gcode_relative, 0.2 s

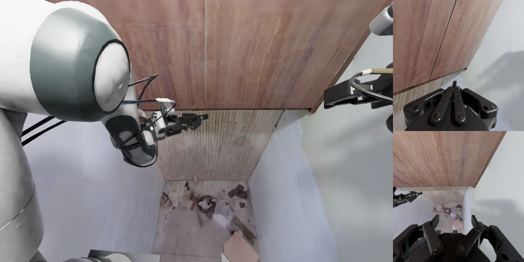R 351 -308 1765, 50 -3 -86, -1 -100 3, 89. L 543 1 1496, 44 -89 -12, -79 -45 41, 0. Camera 61 -20 2045, 60 7 -80, 7 -100 -4

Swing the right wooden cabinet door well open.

T1 G91 G1 X0.0 Y0.0 Z0.0 A0.0 B0.0 C0.0 S89.2
T2 G91 G1 X11.3 Y-5.9 Z-17.4 A-1.3 B-5.6 C2.4 S0.1
